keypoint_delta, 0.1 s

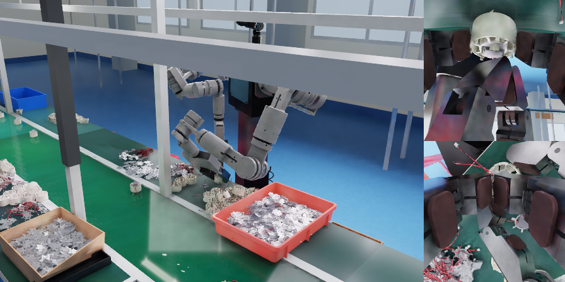R 37 835 1836, 1 100 7, 0 7 -100, 18. L 40 867 1829, 41 71 58, -82 1 57, 48. Camera 889, 0 34 94, 100 0 0

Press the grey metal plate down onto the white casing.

R502503498498500500497501509 L500500500504500497496500502
